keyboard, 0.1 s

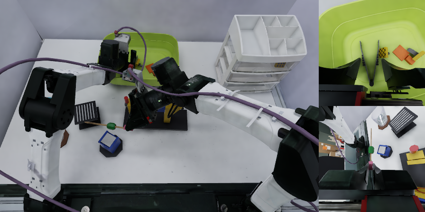R -76 522 228, -87 44 -22, 14 65 75, 13. L -137 668 596, 23 52 83, 96 0 -27, 72. Camera 704, 2 87 49, 100 -3 0

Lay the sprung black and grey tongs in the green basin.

R> x13 L> x1
